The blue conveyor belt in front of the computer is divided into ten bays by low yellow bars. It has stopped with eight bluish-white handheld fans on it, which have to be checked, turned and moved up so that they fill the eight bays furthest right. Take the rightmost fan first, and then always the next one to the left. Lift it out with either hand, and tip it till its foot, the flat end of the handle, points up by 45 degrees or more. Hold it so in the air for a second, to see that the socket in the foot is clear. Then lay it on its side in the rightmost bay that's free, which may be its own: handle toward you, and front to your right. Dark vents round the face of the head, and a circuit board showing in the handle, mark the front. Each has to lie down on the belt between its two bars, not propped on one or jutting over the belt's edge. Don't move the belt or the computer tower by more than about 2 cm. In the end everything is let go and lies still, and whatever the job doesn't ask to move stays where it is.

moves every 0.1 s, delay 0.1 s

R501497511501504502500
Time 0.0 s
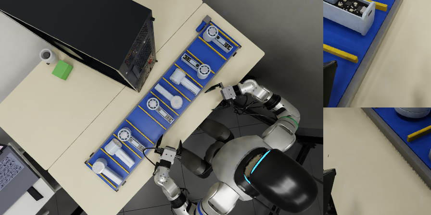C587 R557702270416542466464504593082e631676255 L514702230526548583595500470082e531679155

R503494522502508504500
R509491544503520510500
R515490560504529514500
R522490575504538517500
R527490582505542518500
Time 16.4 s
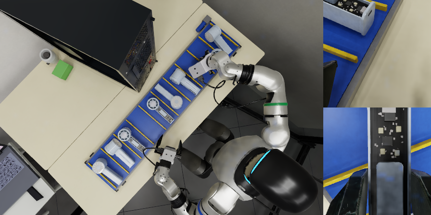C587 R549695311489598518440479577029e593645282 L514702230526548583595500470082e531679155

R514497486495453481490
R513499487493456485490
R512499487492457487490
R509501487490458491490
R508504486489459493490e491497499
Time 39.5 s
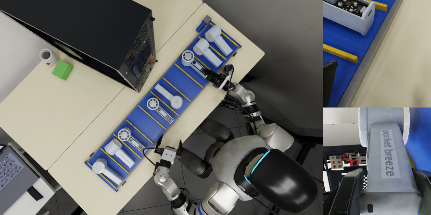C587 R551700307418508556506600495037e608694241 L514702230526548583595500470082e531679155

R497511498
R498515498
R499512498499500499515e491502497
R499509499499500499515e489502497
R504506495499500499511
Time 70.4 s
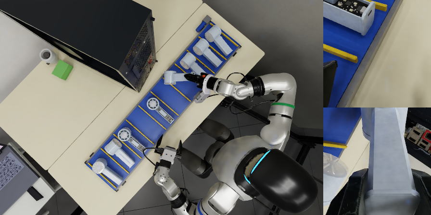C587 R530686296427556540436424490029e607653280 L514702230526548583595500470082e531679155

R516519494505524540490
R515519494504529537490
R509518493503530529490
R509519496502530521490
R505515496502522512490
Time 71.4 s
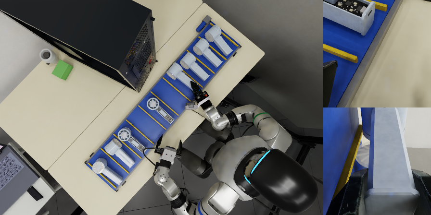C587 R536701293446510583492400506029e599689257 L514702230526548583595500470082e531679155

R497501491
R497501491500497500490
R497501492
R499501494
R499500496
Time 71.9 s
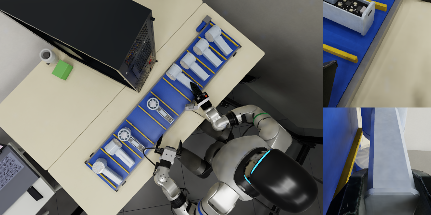C587 R535701292444509582492400506029e599690256 L514702230526548583595500470082e531679155

hold
hold
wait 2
R500503501500498501490
R499507501500496501490
R499511501499497500490
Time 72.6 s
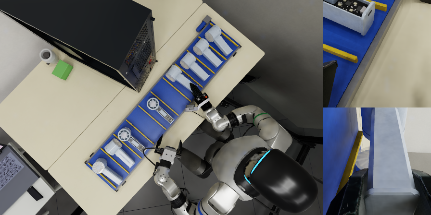C587 R535701291442508581493400505029e599690256 L514702230526548583595500470082e531679155

R500513502
R501510502499501499516
R501508502499500499516
R507506498499499499511 L495495505500496503500
R513506493498497499500 L491489510500493506500
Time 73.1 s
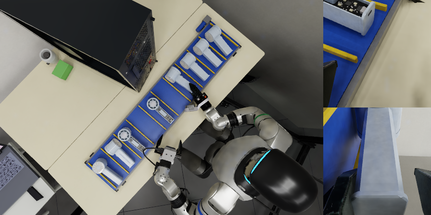C587 R534703291440507580494400504043e602690255 L514702230526549583595500470082e531679156

R522504486498493499500 L487484516501483515500
R526503480498490499500 L485483518502475522500
R523503480498490499500 L487484518506469528500
R516501483498492500500 L489487517508466530500
R512498493494496502513 L494489516516466528500
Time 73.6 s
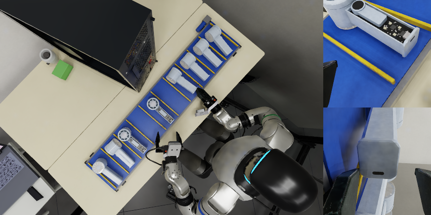C587 R544704285432508573493400504044e614688255 L509696237485545588596527503082e535682158

R511496501489499503513 L498491516521467526500
R512494510476502507507 L504494516528473515500
R514495515466503510500 L509497517533479505500
R514494518458504515500 L512502515535486492500
R512493520455504518500 L513505515534491483500
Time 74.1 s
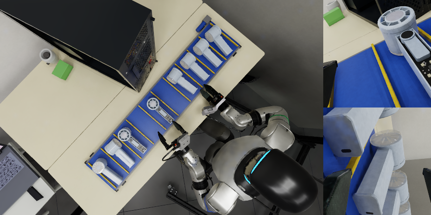C587 R550701288432520570503405530056e622683255 L507694244438507578575534557082e550692165

R510492521455503521500 L512506512526497482500
R510490522456502523500 L511507511518499485500
R511490523456501526500 L509503508509501492500
R513491525456501527500 L508500506505501496500
R516493525460499527500 L507498504502502498500
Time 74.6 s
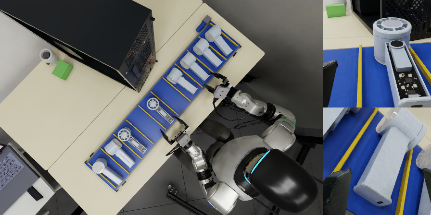C587 R555697297425539554531448580056e629680252 L509697247432497573573502568082e556694171

R518494523463497527500 L507498504
R518494518473497522500 L507498505
R517494513480497518500 L507497504
R510495506489498511500 L506498504
R505495503494499507500 L504498502
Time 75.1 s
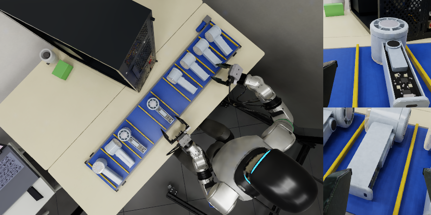C587 R562697306413534537538496593056e629681251 L510697247433497574574500567082e556694171

R501495500497499504500 L502500501
R501496500498499503500
R501496500498499503500
R501496500
R501497500
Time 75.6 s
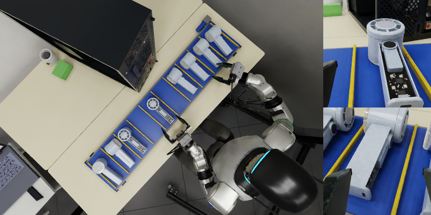C587 R562696306412532535537500593056e628681251 L510697248433497574574500567082e557694171

hold
hold
hold
hold
hold
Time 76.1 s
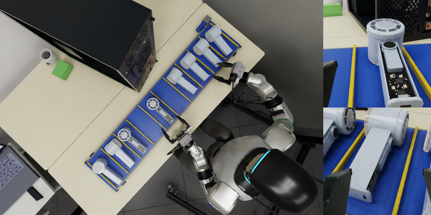C587 R563695306411531534537502593056e629681252 L511697248433497574574499567082e557694171

L498504503
L497509505
L493517509500501501500
L490522510
L490521509500501501484
L491518506500500500484
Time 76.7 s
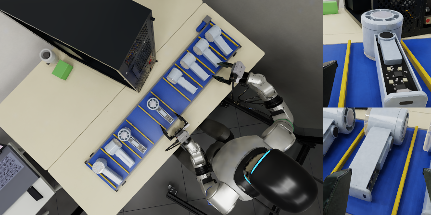C587 R563696306411531534537502593056e629681251 L509702251434496575575501566078e554695174

L494510502500500500460
L496505500500499499460
L498500499500499500463
L498500499500499500481
L498500500500500500487
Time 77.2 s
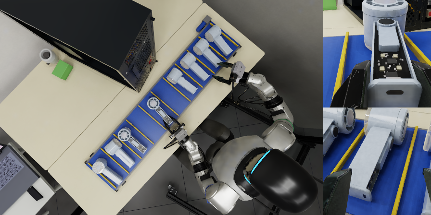C587 R563696306411531534537502593056e629681251 L508706252434496575576500566029e553696177

L498500500500500500487
L498500500500500500487
L498493500
L500487500501501498490
L499479499506508490490
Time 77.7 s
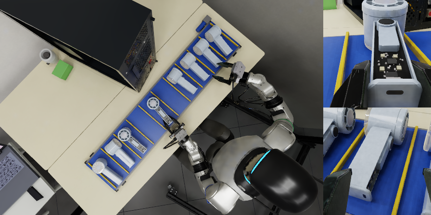C587 R563696306411531534537502593056e629681251 L507706252434497575575500566029e552696176

L497472499512515482490
L494469499510526480490
L492469499506533481490
L491467502492534491490
L491464505482533501490
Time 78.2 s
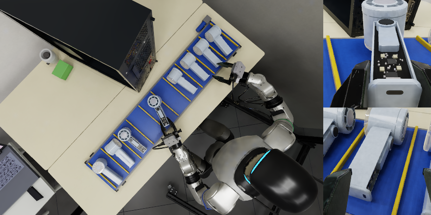C587 R563696306411531534537502593056e629681251 L505698251461507592589478539029e542691169

L495465508474528509490
L497469508470522512490
L501473509469516513490
L501477509469511513490
L502483510469508512490
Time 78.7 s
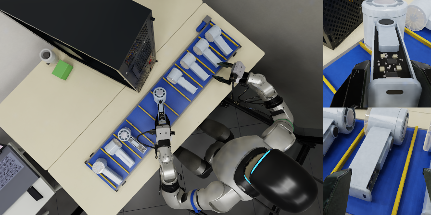C587 R563696306411531534537502593056e629681251 L503683257494543590600503505029e514674175

L500486509468506512490
L499489509470504512490
L500490510472502511490
L497494507479500508490e502456533
L496494505485498505490e504463520
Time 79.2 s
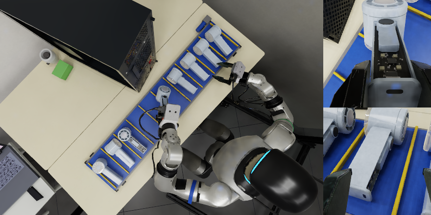C587 R563696306411531534537502593056e629681251 L507676263492576564596522486029e506654198

L495496502493497502490
L495493504
L497492504503499499490
L497488505504499500490
L496486505505499500490
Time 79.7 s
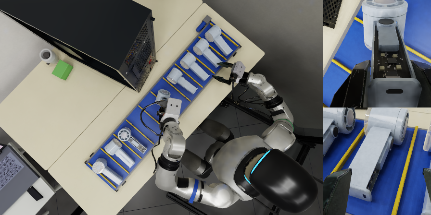C587 R563696306411531534537502593056e629681251 L507679263490584553596522483029e506647203

L494486505505498501490
L495489504504498501490
L497492503503499501490
L498495502
hold
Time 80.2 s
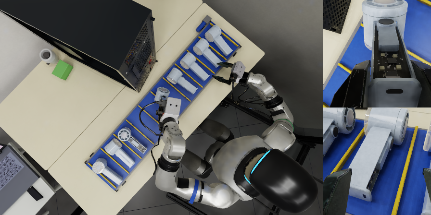C587 R563696306411531534537502593056e629681251 L506676264489582556596523485029e506646202

hold
hold
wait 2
L501503500503501502490
L502504500507501505490
L506509500514502512490
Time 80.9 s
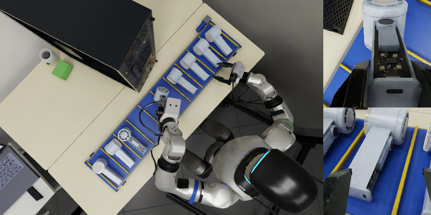C587 R563696306411531534537502593056e629681251 L505676264487581558596526486029e506648201

L511510501520504517490e497530477
L517514504523503525490e501536481
L520515507524500531490
L526522510518496535490
L520519511515491539490
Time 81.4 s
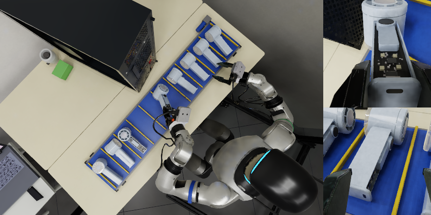C587 R563696306411531534537502593056e629681251 L510685264465555576582557496029e508663196

L518520513507488542490
L512524511499485544490e544535536
L509524510494486541490e543525531
L505523506491488536490
L503518502493493525490
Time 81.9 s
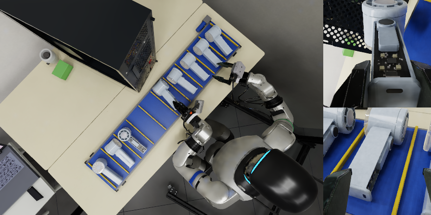C587 R563696306411531534537502593056e629681251 L517695271430521569538592510029e524680210

L503515501494496517490
L503508500497499509490
L506504501499501504490e509506499
L506501500e506506497
L507500501
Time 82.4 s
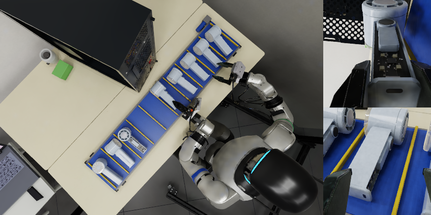C587 R563696306411531534537502593056e629681251 L516700271423511563519598506029e530682213

L507498501
L507499501
L506499500
L504499500
L503500500
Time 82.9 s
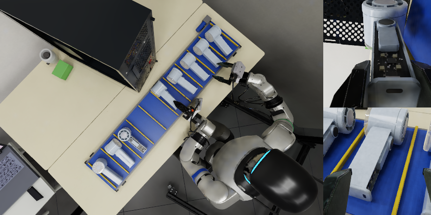C587 R563696306411531534537502593056e629681251 L517700271424511564519598505029e531683212

hold
hold
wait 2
L503500503494502506490
L507500507488504512490
L505504505490503511490
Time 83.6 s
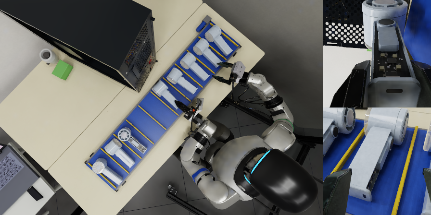C587 R563696306411531534537502593056e629681251 L519700272425510565515599502029e532683213

L500511501494501505490
L497514499
L499513500
L499509500499500501515e505505497
L499506500499500500515e505505497
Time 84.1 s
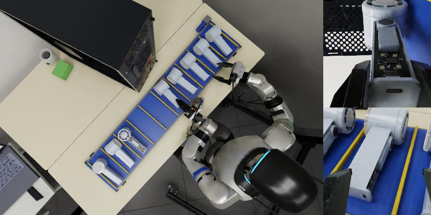C587 R563696306411531534537502593056e629681251 L520703273426509566508600496031e533683214

L504503495499503500511
L508502491499506499500
L518502483499513499500
L525502478499518499500
L525502480499517499500
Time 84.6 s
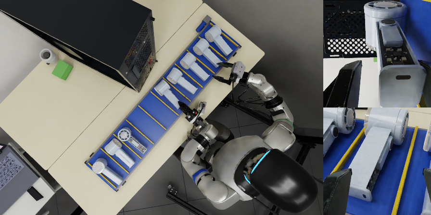C587 R563696306411531534537502593056e629681251 L523704269432507573506600496043e532685210

L523502484499514499500
L511501488500507495518
L501499489501502490518
L492498488506497480509
L488498486511494471500e493505473
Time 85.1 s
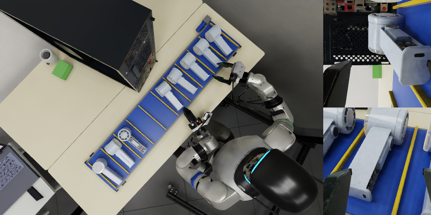C587 R563696306411531534537502593056e629681251 L528702263444508582511599498060e527686202

L484498484515491463500e493506465
L481493484520490461500
L478491483522489459500
L477492480523488459500
L475494477523487459500
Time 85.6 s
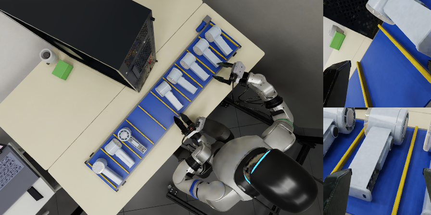C587 R563696306411531534537502593056e629681251 L520701255438520576557578526060e524687186

L472494476525486461500
L467494471527485464500
L462492468528484467500
L459491464528486476500e517485453
L457490463528487484500e520485459
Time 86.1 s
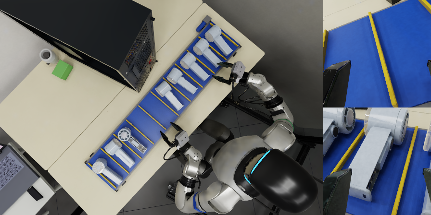C587 R563696306411531534537502593056e629681251 L505700240433528569574525562060e526683166

L455490459525491496500
L454489458524494505500
L460491458519498510500
L464490459516500514500
L474493465510501511500
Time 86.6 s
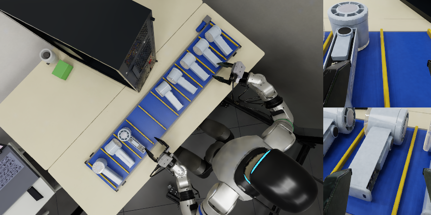C587 R563696306411531534537502593056e629681251 L488699223426508567567498574060e534678153

L480496470505501507500
L489498481502501503500
L493499489
L497500494
L498501495
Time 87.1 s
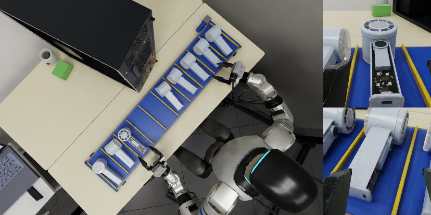C587 R563696306411531534537502593056e629681251 L482697215427495568569499573060e536677151

L498501495
L498501495
L498501496
L499500498
hold
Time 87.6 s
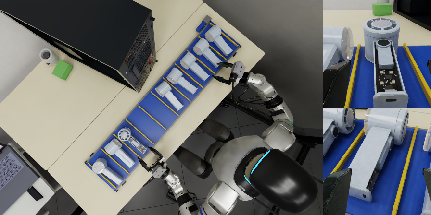C587 R563696306411531534537502593056e629681251 L481697214427496568568499573060e536677151

hold
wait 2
L498505502
L496509504
L491518507
L490525510
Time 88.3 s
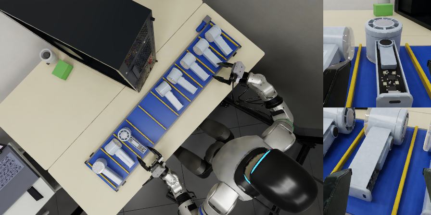C587 R563696306411531534537502593056e629681251 L480698215427495568568499573060e535679153

L491524508499500499490
L494521505498500499490
L497513503498500499460
L500507502499500499464
L501503502500500499479
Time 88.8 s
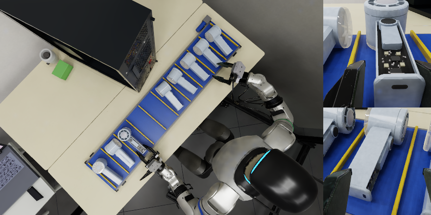C587 R563696306411531534537502593056e629681251 L477706217427496568568500573033e534684159

L501502502500500499487
L501502501500500499487
L501502502500500499487
L502494503499502500490
L502487504497504500490
L501477505488515503490
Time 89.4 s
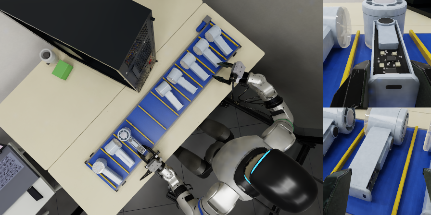C587 R563696306411531534537502593056e629681251 L477705218427498569569500573029e533682158

L498469505481525507490
L497466510475532512490
L497468514474534514490
L497469519472533518490
L497470521470531521490
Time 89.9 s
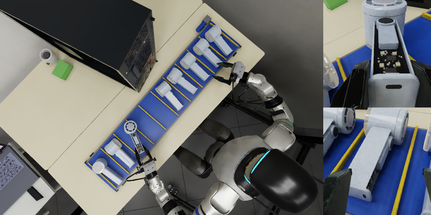C587 R563696306411531534537502593056e629681251 L477695221461520590589531532029e523664153

L501472524468528524490
L505475527466525526490
L511477531464522527490
L513478533463520528490
L514482531464515526490
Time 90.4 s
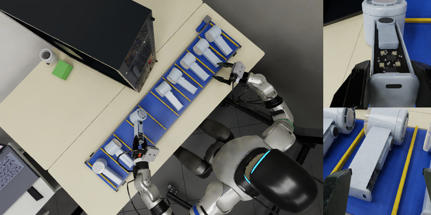C587 R563696306411531534537502593056e629681251 L481682235487555583571563469029e513651161

L512486528466511524490
L508491520474506519490
L503493514481502515490
L497496505490499509490
L495494503497498505490
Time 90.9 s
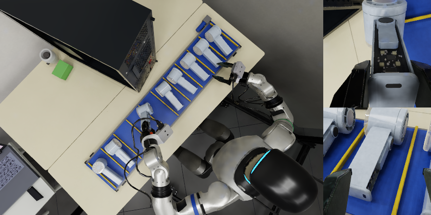C587 R563696306411531534537502593056e629681251 L488678247482580557544558432029e506649176

L494493500501498503490
L494490502502499503490
L495490503503499503490
L495490503503499503490
L496491503503499502490
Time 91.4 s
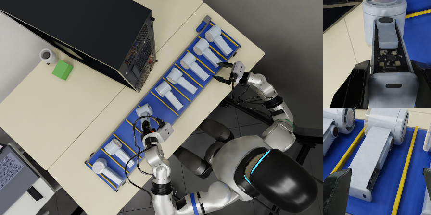C587 R563696306411531534537502593056e629681251 L488679246480582554544557430029e506648177

L497492503502500502490
L497495502
L499498501
hold
hold
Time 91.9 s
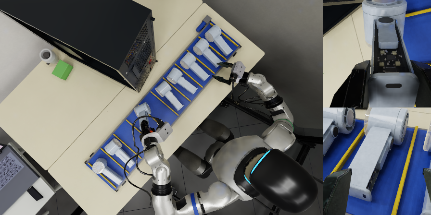C587 R563696306411531534537502593056e629681251 L487677247478580555543559432029e506648177

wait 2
L504502501503500503490
L508504502506500506490
L515510502513500514490
L519513502519499521490
L523518503525497525490
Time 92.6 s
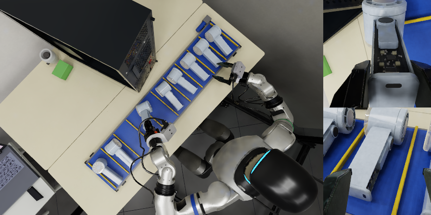C587 R563696306411531534537502593056e629681251 L490680248471572563537569438029e507652176

L524519506529495527490
L524523508530490525490
L522524509529485524490
L519525509524481520490
L515525507519479516490e553562529
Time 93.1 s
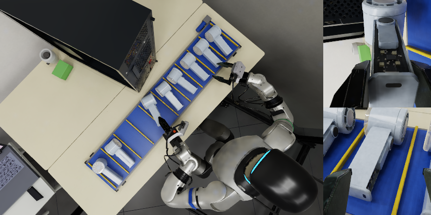C587 R563696306411531534537502593056e629681251 L501693253444529578517596477029e513674180

L510520504511483512490e548544516
L506515503507488508490
L502502502504495507490
L504500502502500503490
L506498502501502502490
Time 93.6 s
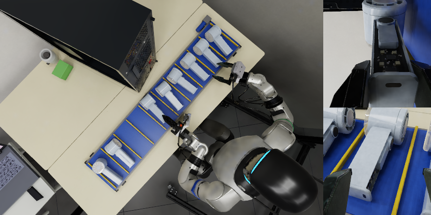C587 R563696306411531534537502593056e629681251 L504701255425511566509599493029e530691187

L507498502
L507498501
L508498502501503501490
L507499502501503500490
L505500501
